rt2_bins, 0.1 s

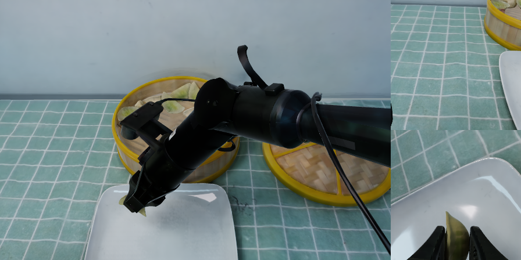R 307 127 86, -6 60 -80, 87 -36 -34, 17. L 169 288 136, 92 -1 -40, -1 -100 1, 99. Camera 35 29 516, 70 1 -72, 0 -100 -2

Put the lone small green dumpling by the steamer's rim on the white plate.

0 128 128 118 128 128 128 219 128 128 128 128 128 128 0
